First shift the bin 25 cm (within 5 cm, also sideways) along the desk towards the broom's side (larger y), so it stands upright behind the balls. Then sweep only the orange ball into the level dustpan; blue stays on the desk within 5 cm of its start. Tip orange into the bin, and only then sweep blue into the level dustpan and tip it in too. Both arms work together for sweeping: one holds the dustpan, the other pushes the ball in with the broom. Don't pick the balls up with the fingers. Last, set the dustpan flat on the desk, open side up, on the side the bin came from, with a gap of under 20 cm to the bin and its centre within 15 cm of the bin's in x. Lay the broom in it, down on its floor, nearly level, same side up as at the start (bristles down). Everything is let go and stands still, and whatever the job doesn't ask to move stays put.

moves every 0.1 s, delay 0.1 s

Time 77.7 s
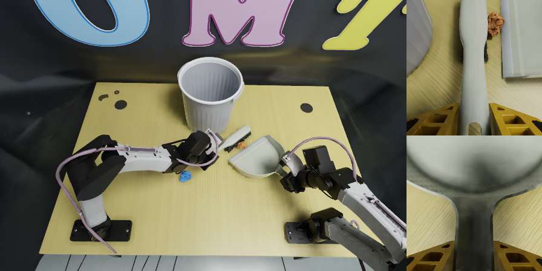C557 R582705336473589537579499561027 L517704360556568547563501423022

L523489482
L519489487
L517490488500499498490
L517492488
L516492489
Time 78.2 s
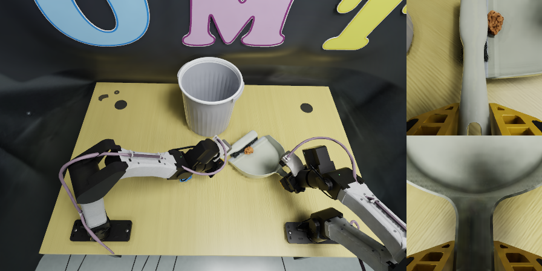C557 R583705336473589537579499562027 L522703354556567548563502422022

L516493489500501499490
L514493490
L514493490
L514494489500501499490
L512494493
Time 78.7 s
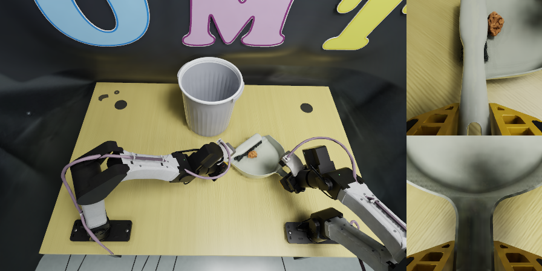C557 R583705336473589537579499562027 L526702350557567546562502421022

L509494496
L508494497
L508494497
L508494497
L508494497
L506494498
